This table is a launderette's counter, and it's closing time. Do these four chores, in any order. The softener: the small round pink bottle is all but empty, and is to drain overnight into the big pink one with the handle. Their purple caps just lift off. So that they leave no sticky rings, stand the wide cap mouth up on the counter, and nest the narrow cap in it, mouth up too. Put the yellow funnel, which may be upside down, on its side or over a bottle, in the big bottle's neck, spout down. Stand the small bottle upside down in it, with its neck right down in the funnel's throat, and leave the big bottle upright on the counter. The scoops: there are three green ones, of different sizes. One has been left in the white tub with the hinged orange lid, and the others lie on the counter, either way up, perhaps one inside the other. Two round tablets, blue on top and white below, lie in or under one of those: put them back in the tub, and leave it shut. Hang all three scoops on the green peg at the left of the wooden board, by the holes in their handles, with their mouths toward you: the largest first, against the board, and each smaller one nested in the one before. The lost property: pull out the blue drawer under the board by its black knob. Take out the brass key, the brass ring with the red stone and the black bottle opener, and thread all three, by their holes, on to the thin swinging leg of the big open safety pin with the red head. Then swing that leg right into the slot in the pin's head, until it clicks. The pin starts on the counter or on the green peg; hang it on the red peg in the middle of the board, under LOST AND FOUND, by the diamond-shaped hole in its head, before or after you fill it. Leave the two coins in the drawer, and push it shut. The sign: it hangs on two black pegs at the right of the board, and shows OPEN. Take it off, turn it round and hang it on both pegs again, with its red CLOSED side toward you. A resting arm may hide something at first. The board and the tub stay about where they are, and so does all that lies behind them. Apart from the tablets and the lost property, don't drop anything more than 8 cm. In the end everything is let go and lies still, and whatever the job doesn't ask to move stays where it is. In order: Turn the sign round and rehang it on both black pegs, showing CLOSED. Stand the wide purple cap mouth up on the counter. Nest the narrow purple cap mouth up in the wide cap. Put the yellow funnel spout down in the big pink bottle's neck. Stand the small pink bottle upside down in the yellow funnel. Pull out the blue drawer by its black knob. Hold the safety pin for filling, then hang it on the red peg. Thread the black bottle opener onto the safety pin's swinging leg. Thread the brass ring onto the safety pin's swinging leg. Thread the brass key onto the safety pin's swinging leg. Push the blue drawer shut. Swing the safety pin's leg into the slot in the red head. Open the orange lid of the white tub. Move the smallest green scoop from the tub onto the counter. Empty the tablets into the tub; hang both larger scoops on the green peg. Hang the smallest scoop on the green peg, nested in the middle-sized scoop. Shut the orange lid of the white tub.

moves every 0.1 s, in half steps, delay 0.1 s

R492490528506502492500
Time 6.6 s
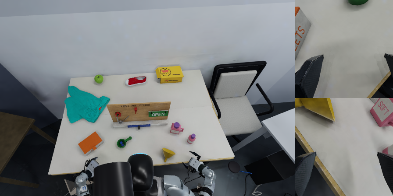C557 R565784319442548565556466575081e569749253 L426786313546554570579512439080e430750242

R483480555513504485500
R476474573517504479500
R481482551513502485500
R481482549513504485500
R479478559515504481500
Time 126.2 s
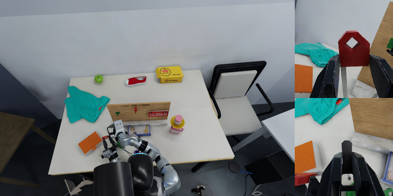C557 R447756358454560566588524540012e509740315 L434760345457467584588464531036e438767267

R498524502
R498524502
R498526502
R498524502
R498524502
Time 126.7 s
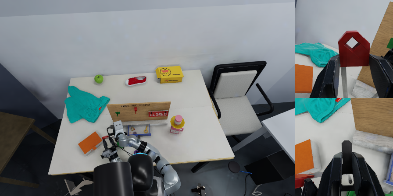C557 R446760359454560566588524540012e509741314 L434760345457467584588464531036e438767267

R500520500
R500514500
R502510500
R502508500
R502506498
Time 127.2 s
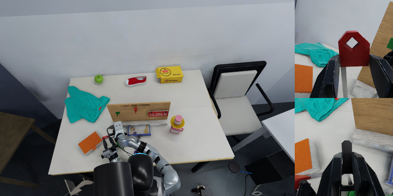C557 R445762359454560566588524540012e509742313 L434760345457467584588464531036e438767267

R502506498
R502506500
hold
hold
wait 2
R500502500500500498514
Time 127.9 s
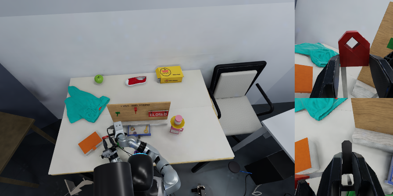C557 R446762359455560565589524540012e509742313 L434760345457467584588464531036e438767267

R500502500500500500512
R500500500500500500509
hold
hold
hold
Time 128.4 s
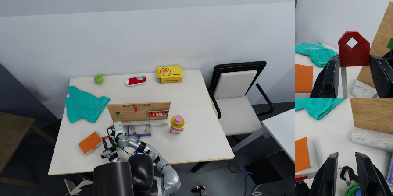C557 R446763359455561565589523539023e509742313 L434760345457467584588464531036e438767267

R506476494
R515454489
R519438483
R517434481
R511448483
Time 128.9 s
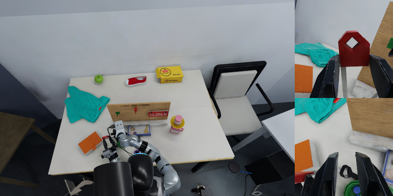C557 R449754357456560566589523539023e511741315 L434760345457467584588464531036e438767267

R509466488
R524504501500484496511
R543532512504472492511
R536534508502474492506
R530538500502470492500
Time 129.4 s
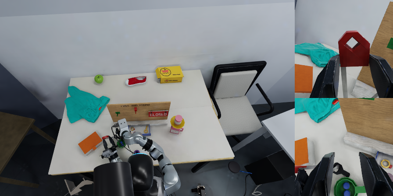C557 R457755359452561563586519548033e517742317 L434760345457467584588464531036e438767267

R534544504502464492500
R536540508504474492500
R534538506505472490500
R540544508505468490500
R541538514505476490500
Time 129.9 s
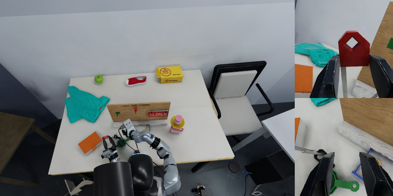C557 R465764361442562553574512566033e528743319 L434760345457467584588464531036e438767267

R536540510504472492500
R539544512504468492500
R541538516504478492500
R535538514502478492500
R535536514502478494500
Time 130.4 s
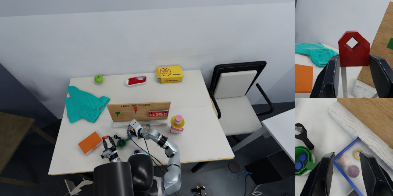C557 R472773363436565542559506581033e538742319 L434760345457467584588464531036e438767267

R543536522504480492500
R527520515504486496500
R517518517504490498500
R511514519504492498500
R511516523504494498500
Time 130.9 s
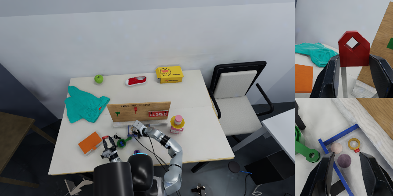C557 R478780365434567534548502588033e540741319 L434760345457467584588464531036e438767267

R509512519
R509508519504496500500
R507508516
R507510516502496498500
R507506518
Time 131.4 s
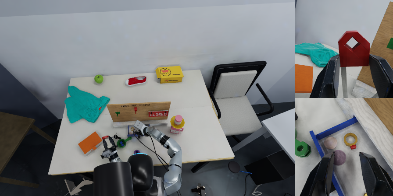C557 R479784366433567531543501590033e539741319 L434760345457467584588464531036e438767267

R509504517
R507498514
R503492510
R503492510
R503492510
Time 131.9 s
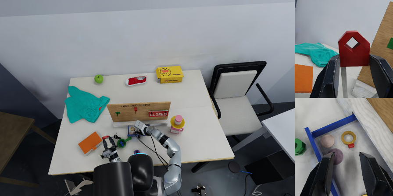C557 R479785367433568531542500591033e538741319 L434760345457467584588464531036e438767267

R503492510
R502494508
R500494506
R500496504
hold
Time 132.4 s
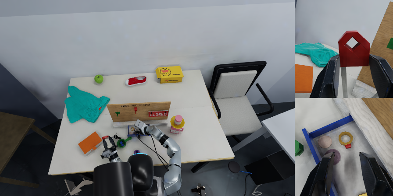C557 R480784368433567532543500590033e538741320 L434760345457467584588464531036e438767267

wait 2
R494504502
R490510503500498500500
R488514505
R492518506
R492518506
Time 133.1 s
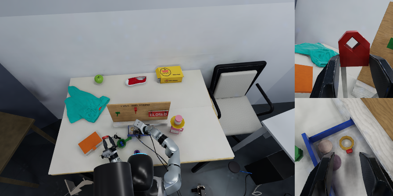C557 R477786369432567531543501591033e535742320 L434760345457467584588464531036e438767267

R492518506
R492516508
R494516506
R498516506
R498514504
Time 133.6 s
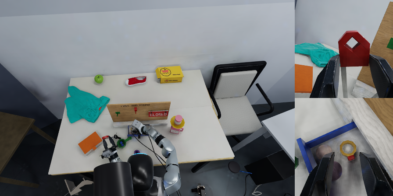C557 R474789370432567532543501590033e530742320 L434760345457467584588464531036e438767267

R496512504
R496512504
R498512504
R500514504
R498514504
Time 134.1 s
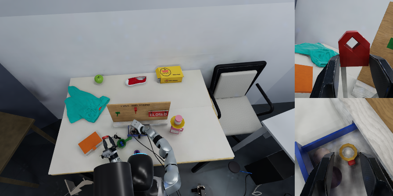C557 R473790371432566532543501590033e526742319 L434760345457467584588464531036e438767267

R498514504
R502510504
R506508502
R506506500500498496480
R502504498500496496480
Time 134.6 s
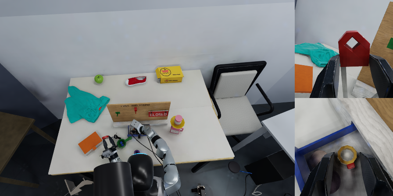C557 R472791371432566532543501590025e523742319 L434760345457467584588464531036e438767267

R502506498500498496489
R502506498500498496490
R502506498500498498490
R504504498500500498490
R504504498
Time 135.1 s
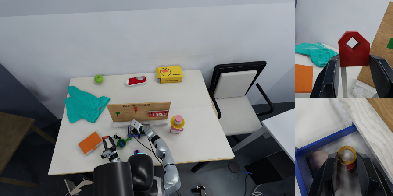C557 R472791372432567531542500591023e522742319 L434760345457467584588464531036e438767267

R500504496
R500504498
R500504498
R502504498
R502504498
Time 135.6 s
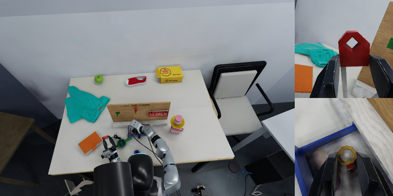C557 R472791371433567531542499591023e522742319 L434760345457467584588464531036e438767267

R502504498
R502504498
R502504498
R502504498
R502504498
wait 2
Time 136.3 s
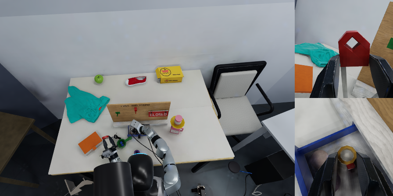C557 R472791371432567532542499591023e523742319 L434760345457467584588464531036e438767267

R502486500
R502468500
R496452498
R484436499502498506490
R480438501504496506490
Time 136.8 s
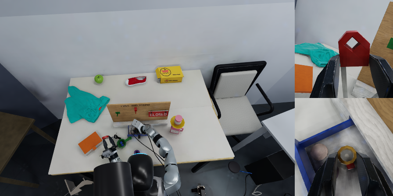C557 R475788370435570530543501590023e528741320 L434760345457467584588464531036e438767267

R482442507506496506490
R461422484511486515490
R440396463515474523490
R421374442516464529490
R417374435516462529490
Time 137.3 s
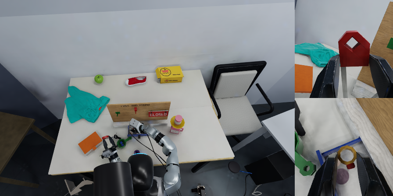C557 R468776364428565524532500595023e532737321 L434760345457467584588464531036e438767267

R419368436518462531490
R421368436518462531490
R440404455513472525490
R457438474509484519490
R469460486507490514490
